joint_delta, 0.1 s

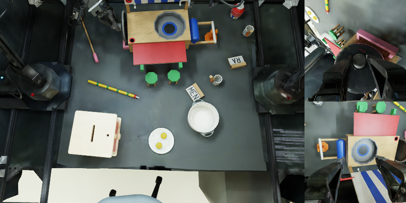R joints -38 8 -16 18 97 -134, 192 -109 283, -24 19 -95, -14 96 23, 59. L joints 62 13 22 133 -78 67, 213 175 125, -52 -54 -67, 76 6 -64, 26. Camera -239 26 818, 22 1 -97, 2 -100 -1

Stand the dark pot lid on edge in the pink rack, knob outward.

R500500500500500500501 L496512505494515517490
